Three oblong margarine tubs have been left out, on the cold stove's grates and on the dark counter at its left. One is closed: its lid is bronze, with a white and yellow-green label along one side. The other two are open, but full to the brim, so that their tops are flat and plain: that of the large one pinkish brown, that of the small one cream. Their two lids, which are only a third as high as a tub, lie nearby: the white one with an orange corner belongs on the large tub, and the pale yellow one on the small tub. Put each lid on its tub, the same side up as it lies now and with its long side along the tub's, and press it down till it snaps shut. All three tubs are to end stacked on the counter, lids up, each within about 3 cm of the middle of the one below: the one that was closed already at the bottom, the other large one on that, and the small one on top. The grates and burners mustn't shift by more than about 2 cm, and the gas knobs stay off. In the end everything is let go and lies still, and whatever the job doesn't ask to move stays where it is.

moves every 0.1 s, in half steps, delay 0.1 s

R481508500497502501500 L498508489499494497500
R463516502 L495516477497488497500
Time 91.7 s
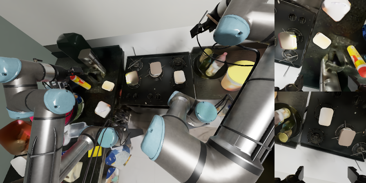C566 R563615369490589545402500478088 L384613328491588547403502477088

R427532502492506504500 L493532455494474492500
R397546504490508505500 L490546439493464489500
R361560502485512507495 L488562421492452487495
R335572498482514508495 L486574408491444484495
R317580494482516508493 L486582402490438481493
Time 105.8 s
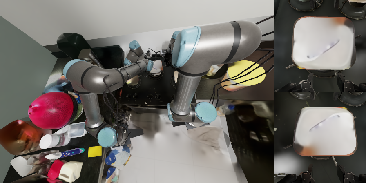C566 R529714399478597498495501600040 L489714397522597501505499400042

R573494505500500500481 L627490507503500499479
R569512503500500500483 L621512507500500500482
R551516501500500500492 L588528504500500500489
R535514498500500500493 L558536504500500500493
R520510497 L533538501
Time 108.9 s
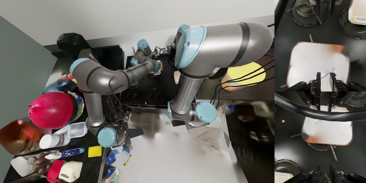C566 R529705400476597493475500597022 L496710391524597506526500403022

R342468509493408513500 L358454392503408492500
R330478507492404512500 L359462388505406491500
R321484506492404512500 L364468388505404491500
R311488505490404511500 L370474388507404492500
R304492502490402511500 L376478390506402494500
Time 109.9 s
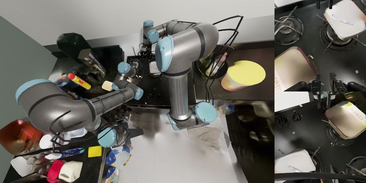C566 R472701402488592463405500531026 L459703359510594531595500469023

R289520473486412504500 L421504425510412497506
R308528472489420502500 L431512437509420499500
R326534470489428500500 L440518447509428499500
R363542472492444499500 L455528460506444500500
R395548478494456500500 L467536473504458499500
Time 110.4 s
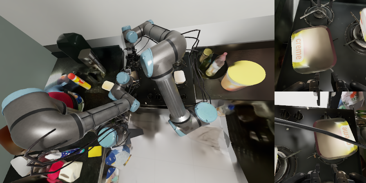C566 R445704398504590456400500492027 L449705350497593536600500509027

R434540483496472499500 L479530482504474501500
R461532490496484499500 L488522492502484501500
R481520493498492499500 L495512496502492501500
R492514497 L499506497
R496510499
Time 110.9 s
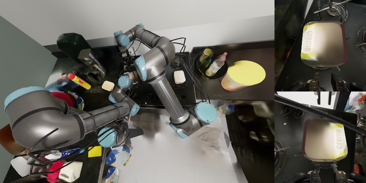C566 R438708397508589456401500483027 L447708348493593537598500518027

R500508500
R500506500
R500504500
hold
hold
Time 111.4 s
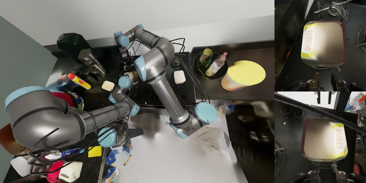C566 R438709397508589455402500482027 L447708348493592537598500518027

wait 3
R502518501 L499518504
R502538501 L498538506
R503562497 L497562508
R505582493 L495578509
R503592491 L494590511
R505598487 L493596513
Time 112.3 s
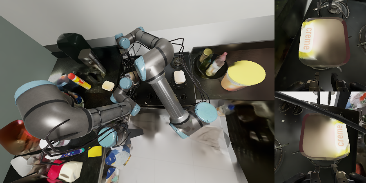C566 R438716397508589456402500482027 L447716349493592537598500518027

R505592487 L495590513
R505586487 L496584511
R504564476 L495562520
R507542469 L492540529
R506526466 L493522531
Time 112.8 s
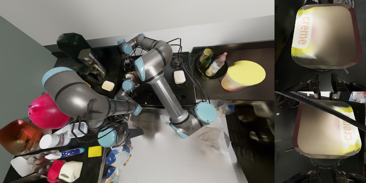C566 R439728394508589456402500482027 L446728351493593537598500518027

R506512466 L493510531
R502500477 L496504524
R502496484 L497502516
R501496492 L499500508
R500496494 L498500506
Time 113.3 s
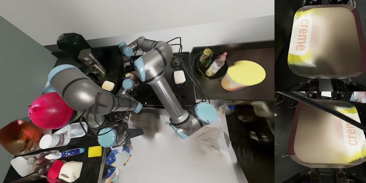C566 R439730391508589456402500482027 L446729355493593537598500518027

R499496496
R499496496
R499496496
R499496496
R500494494 L501496504
R501490492 L500494506
R499472491 L498476506500502500500
R499456491 L496458505
R489430477498506499500 L483432490500506500500
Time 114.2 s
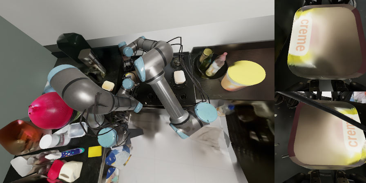C566 R440728391508589456402500482027 L446727355493593537599500517027

R479410463498510499500 L468410476501508498500
R460400439498518499500 L442402449501516498500
R447398417498524499500 L420400427503522499500
R434406398498528499500 L401408409503528499500
R428414387498532499500 L388416396502532501500
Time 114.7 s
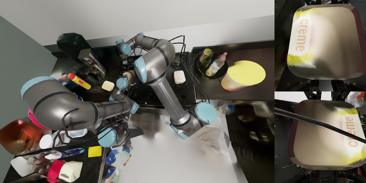C566 R434715382504589455400501492027 L437714347497593537600500508027

R420424378497534501500 L380426389502534501500
R418432373497536501500 L376436384502534501500
R415440368499536502500 L373444380500536500500
R414446365499538502500 L371452380501536498500
R413452363500538500500 L369458379501538498500
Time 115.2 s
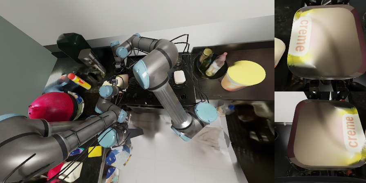C566 R422706365496589455401500510027 L418704329504593537599500489027

R412456360498538499500 L370462377503538499500
R411462358498538499500 L368466376503538499500
R409466355497538501500 L368470376503538499500
R407472354497540501500 L368476376503538499500
R408476353499540502500 L368478376503540499500
